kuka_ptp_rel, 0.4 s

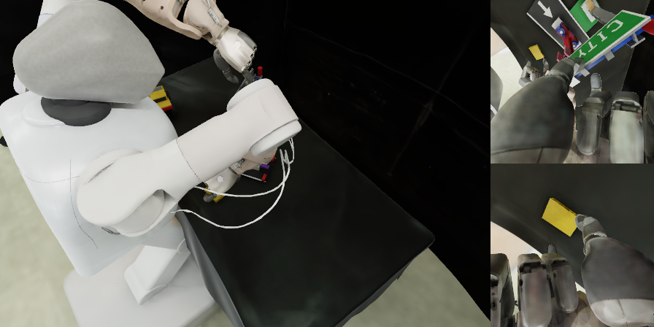R joints 116 -11 -67 101 139 -57 -29, 260 -64 55, 5 50 -87, 99 -11 0, 54, tips -52 -66 201, -49 -131 201, -22 -78 97, -3 -80 91, 16 -85 80. L joints 138 -37 -36 105 -96 13 15, 448 42 324, 25 9 -96, 54 -84 6, 21, tips -42 81 194, -41 111 194, -25 78 97, -3 80 93, 15 86 83. Camera -18 -594 950, 36 49 -79, 80 -61 -1

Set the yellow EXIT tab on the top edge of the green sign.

R: PTP_REL {A1 -3.70, A2 2.19, A3 0.51, A4 -3.52, A5 0.50, A6 0.49, A7 0.22}
R: GRIP(54.5)
L: GRIP(24.4)
